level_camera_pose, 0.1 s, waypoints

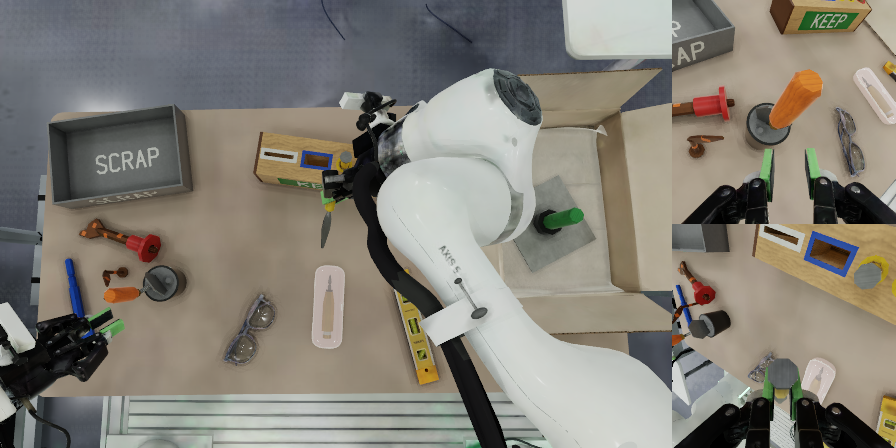R -15 695 125, -56 82 -13, 81 58 9, 16. L -394 752 -80, 59 63 50, 80 -36 -49, 31. Camera 904, -1 99 11, 100 1 0
R496674281444582487581558509016 L402688230559563550580464451031

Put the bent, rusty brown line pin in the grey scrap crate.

R499674284443582498579555527000 L390697235553561559581482445031
